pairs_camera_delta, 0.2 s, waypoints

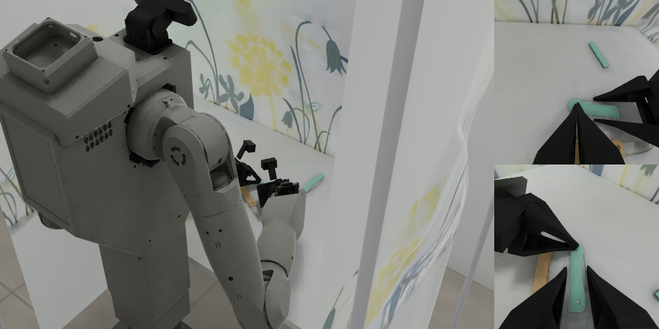R 56 82 2206, -29 -3 96, 94 -21 28, 32. L 31 50 2230, 77 32 55, 42 38 -82, 1. Camera 1554, 0 -74 -67

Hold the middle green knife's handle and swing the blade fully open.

R: position x=+0 y=-2 z=-2 rotation rx=+1.9 ry=+3.3 rz=-3.5 grip=-1 | L: position x=-12 y=+20 z=+13 rotation rx=-0.7 ry=-2.1 rz=+2.3 grip=-1
